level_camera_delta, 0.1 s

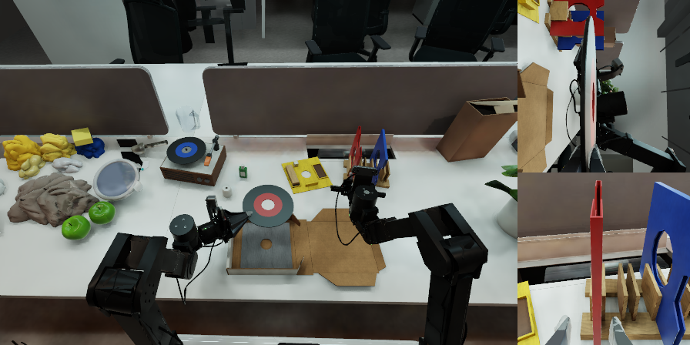R 320 705 593, 21 16 96, 98 -1 -22, 26. L -43 659 414, 88 0 48, 0 -100 1, 3. Camera 819, -1 75 66, 100 2 0

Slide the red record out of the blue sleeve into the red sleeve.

R504504505498500501501 L500500500500500500497
